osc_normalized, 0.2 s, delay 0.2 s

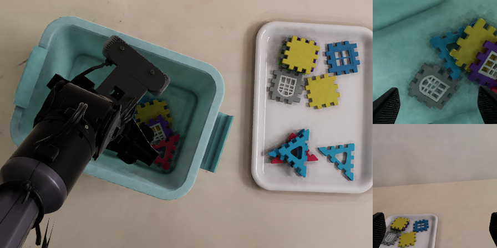R 188 -281 225, 99 11 -12, 9 -99 -12, 100. L 303 165 46, 7 -5 -100, -59 -81 0, 75. Camera 264 103 729, 5 -6 -100, 3 -100 7

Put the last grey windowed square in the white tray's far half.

[0.000, 0.000, 0.000, 0.000, 0.000, 0.000, -1.00, -0.001, -0.002, -0.002, 0.000, 0.000, 0.000, -0.53]
